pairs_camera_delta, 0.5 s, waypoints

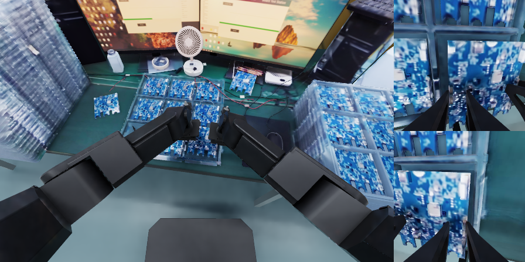R 75 43 692, -22 40 89, 97 22 14, 23. L -21 28 695, 24 45 86, 97 -3 -25, 22. Base. Camera 677, 0 -51 -86

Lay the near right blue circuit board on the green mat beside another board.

R: position x=+0 y=+0 z=+0 rotation rx=+0.1 ry=+0.0 rz=+0.0 grip=-1 | L: position x=+0 y=+0 z=+0 grip=-1 | base forward=+6 left=+11 turn_left=+1.7
